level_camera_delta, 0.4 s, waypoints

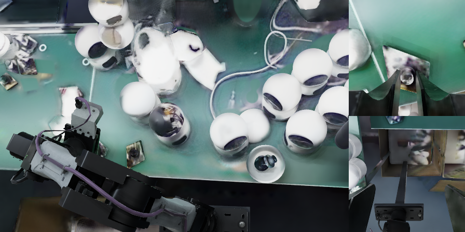R 617 749 254, 3 87 48, 100 0 -6, 87. L -396 1031 186, 17 86 48, 93 3 -37, 19. Camera 1060, -18 95 24, 98 18 0

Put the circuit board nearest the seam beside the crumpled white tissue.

R500500500 L503500502501502498481
